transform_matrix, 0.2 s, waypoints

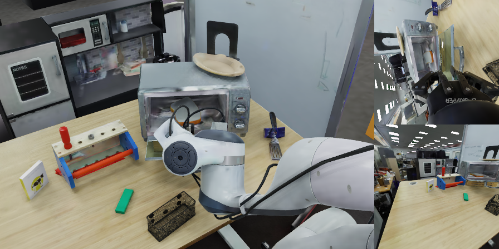R 435 -10 197, 56 -56 -62, -43 44 -79, 32. Camera -163 508 915, 59 -50 -63, -65 -76 0
matrix: -0.710 -0.429 0.558 0.435 -0.704 0.441 -0.557 -0.010 -0.007 -0.788 -0.615 0.197; gripper: 0.032

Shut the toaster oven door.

matrix: -0.625 -0.525 0.579 0.417 -0.781 0.417 -0.465 0.005 0.003 -0.742 -0.670 0.179
